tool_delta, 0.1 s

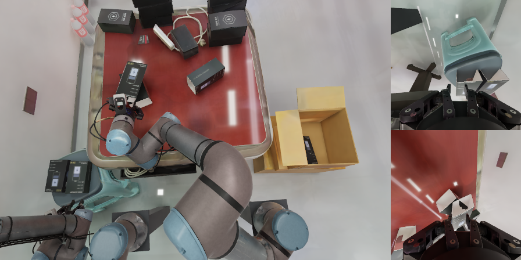R -329 843 370, -17 64 75, -86 -47 20, 40. L -664 1129 -61, -5 71 70, -100 -6 0, 40. Camera 1008, -4 96 28, 100 4 0

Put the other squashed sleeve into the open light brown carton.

R523563520500498501499 L500500500500500500501
